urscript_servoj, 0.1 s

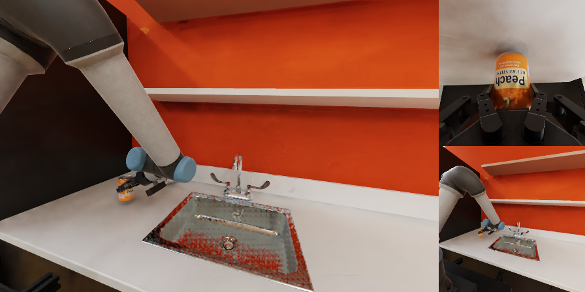R joints -192 -63 115 -123 -34 67, 541 228 71, -1 85 -53, -100 0 2, 53. Camera 19 -328 385, 95 26 -17, 27 -96 5
servoj([-3.3575, -1.0913, 2.0145, -2.1481, -0.5940, 1.1774])
rq_move(96)

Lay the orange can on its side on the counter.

servoj([-3.3570, -1.1027, 2.0096, -2.1429, -0.5953, 1.1794])
rq_move(217)
